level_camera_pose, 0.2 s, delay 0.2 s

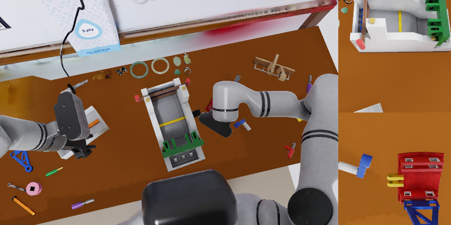R 210 847 306, 26 86 43, -85 -1 52, 24. L -217 709 103, 24 97 9, 32 0 -95, 27. Camera 975, 0 97 25, 100 0 0
R553712326526586543415499552024 L446677276524597509532500405027

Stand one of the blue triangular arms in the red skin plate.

R553713326526586543415499552000 L446677276524597509532500405026
